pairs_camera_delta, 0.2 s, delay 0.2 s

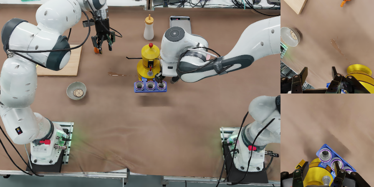R 126 -82 1087, 2 38 92, -74 63 -25, 62. L -190 -237 1187, 5 86 51, 70 -40 59, 60. Camera 1158, -1 -44 -90

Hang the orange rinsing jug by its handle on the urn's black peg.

R: position x=+69 y=+3 z=-13 rotation rx=-2.1 ry=-0.5 rz=+0.4 grip=+1 | L: position x=-21 y=-8 z=+27 rotation rx=+10.7 ry=-0.1 rz=+6.7 grip=+9
